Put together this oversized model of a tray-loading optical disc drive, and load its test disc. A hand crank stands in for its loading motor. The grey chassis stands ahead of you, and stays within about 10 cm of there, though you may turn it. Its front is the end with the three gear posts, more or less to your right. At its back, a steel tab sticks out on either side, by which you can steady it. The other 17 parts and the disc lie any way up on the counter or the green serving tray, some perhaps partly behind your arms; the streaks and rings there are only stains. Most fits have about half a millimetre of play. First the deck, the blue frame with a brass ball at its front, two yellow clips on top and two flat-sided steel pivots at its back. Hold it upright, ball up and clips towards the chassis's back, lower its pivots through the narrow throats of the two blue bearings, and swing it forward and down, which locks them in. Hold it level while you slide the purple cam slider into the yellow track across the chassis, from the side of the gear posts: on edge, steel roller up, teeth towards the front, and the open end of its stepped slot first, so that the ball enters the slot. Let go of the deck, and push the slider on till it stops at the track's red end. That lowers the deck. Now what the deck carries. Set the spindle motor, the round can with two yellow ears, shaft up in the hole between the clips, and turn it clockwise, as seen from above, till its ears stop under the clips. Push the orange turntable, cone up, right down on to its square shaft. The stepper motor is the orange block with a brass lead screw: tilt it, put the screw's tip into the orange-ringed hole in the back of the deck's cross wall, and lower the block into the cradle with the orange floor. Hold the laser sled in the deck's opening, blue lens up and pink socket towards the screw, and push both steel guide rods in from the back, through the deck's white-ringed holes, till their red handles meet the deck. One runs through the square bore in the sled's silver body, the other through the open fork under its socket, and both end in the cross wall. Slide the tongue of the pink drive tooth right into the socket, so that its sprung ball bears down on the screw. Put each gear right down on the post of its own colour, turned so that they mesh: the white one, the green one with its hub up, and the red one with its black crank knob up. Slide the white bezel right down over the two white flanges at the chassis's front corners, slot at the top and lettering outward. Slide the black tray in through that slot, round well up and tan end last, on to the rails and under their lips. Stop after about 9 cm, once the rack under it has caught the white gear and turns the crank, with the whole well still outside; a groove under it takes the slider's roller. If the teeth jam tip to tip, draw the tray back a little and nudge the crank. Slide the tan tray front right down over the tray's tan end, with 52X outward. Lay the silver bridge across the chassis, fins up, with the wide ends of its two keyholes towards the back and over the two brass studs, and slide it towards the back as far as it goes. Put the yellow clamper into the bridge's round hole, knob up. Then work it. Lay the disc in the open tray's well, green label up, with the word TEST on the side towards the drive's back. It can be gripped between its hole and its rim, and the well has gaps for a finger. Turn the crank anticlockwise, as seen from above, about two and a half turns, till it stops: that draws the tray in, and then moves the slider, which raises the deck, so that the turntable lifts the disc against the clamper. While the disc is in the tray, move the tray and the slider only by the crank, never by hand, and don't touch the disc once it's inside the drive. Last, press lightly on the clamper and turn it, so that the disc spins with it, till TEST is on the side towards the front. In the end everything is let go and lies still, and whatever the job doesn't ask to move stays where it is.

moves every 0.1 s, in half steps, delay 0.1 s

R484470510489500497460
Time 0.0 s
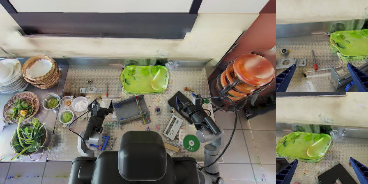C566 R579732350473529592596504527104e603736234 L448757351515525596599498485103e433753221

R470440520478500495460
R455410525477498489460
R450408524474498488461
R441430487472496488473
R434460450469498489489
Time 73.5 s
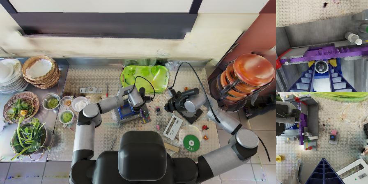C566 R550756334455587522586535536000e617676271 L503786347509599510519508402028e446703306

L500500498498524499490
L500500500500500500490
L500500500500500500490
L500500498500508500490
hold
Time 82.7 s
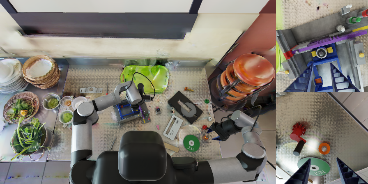C566 R631783294476597493564511424052e624681253 L501773346511599508508507401035e442697307

R499510496
R499510496
R500512498
R499514496
R499514496
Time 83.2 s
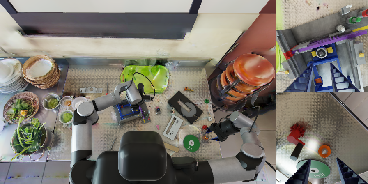C566 R630786293476597493564511424052e624683253 L501773346511599508508507401035e442697307

R501510496
R499510496
R500514498
R499516496
R499514496
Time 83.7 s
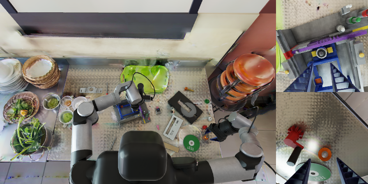C566 R630788293476597493564511424052e624684254 L501773346511599508508507401035e442697307

R501508496
R499510496
R499514496
R499516496
R499514496
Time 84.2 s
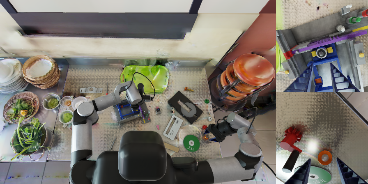C566 R629791293476597493564511424052e624685254 L501773346511599508508507401035e442697307

R501510498
R501504498
hold
hold
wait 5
R502500500502502500460
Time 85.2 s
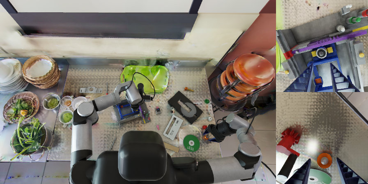C566 R629792293476597493564510424052e624686254 L501773346511599508508507401035e442697307

R500500500502502500460
R498500499500500500462
R496500499500500502472
R498502500500500500472
R498502500500500500472
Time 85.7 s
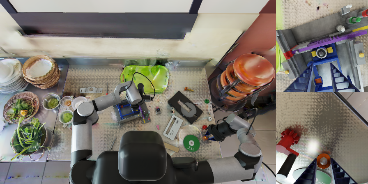C566 R629792292477597494564511423029e624686254 L501773346511599508508507401035e442697307

hold
hold
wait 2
Re503522485
Re505546468
Re501560463
